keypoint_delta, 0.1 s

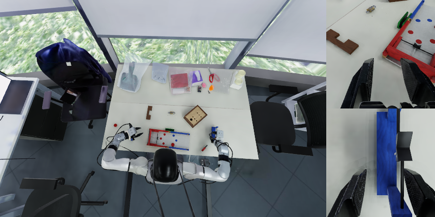R 418 1094 134, 6 87 49, 99 1 -14, 49. L -154 1027 173, 79 48 38, 43 -1 -90, 37. Camera 1122, 1 95 32, 100 -1 0

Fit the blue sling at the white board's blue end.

R501508502498502498507501496 L500500500502500496498500504
